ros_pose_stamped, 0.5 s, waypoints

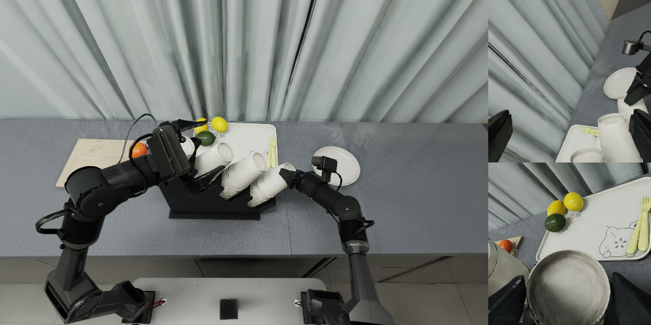R 331 -184 221, 75 53 -41, 25 -79 -56, 60. L 232 34 473, 62 -75 -23, -70 -39 -60, 87. Camera -82 -27 883, 56 -2 -83, 1 -100 3
right_pose: {position: {x: 0.3305, y: -0.1844, z: 0.2215}, orientation: {x: -0.838, y: 0.019, z: -0.438, w: 0.325}}
right_gripper: {position: 0.0604}
left_pose: {position: {x: 0.2317, y: 0.0339, z: 0.4734}, orientation: {x: 0.561, y: -0.548, z: 0.616, w: 0.069}}
left_gripper: {position: 0.0869}

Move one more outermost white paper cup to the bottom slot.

right_pose: {position: {x: 0.3323, y: -0.1722, z: 0.2060}, orientation: {x: -0.836, y: 0.016, z: -0.446, w: 0.318}}
right_gripper: {position: 0.0541}
left_pose: {position: {x: 0.2319, y: 0.0342, z: 0.4736}, orientation: {x: 0.561, y: -0.548, z: 0.616, w: 0.069}}
left_gripper: {position: 0.0884}
